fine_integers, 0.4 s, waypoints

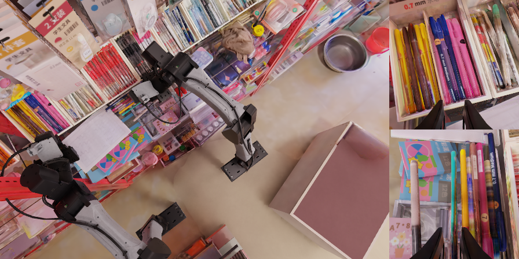R 398 -21 34, 19 65 -74, 96 4 29, 16. L 424 287 96, 93 -10 -37, -17 -97 -17, 18. Camera 62 7 802, 18 -13 -98, -59 -81 0
39763,-2080,3357,-17527,-20241,-9535,1635,42427,28703,9579,-25361,3609,-17421,1815

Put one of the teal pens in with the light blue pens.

40300,-2014,1282,-17677,-20005,-8872,1740,42423,28682,9592,-25384,3615,-17411,1696
